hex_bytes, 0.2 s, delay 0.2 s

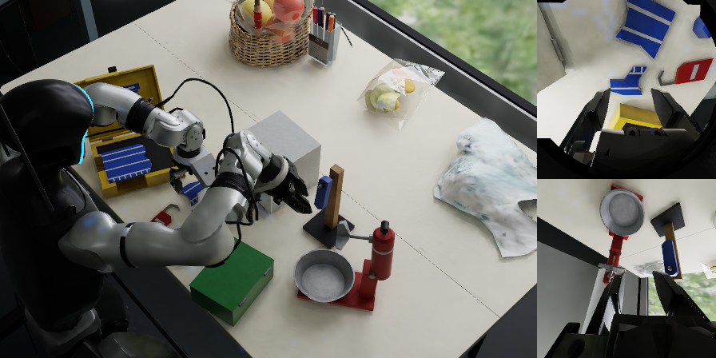R 69 993 789, 61 79 0, -12 10 99, 39. L -161 1169 974, -3 100 -3, -75 -5 -66, 58. Camera 1200, 0 76 65, 100 0 0

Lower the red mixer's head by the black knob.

63D70096C8B37159A88927FD8088007ED7FD7FD46D
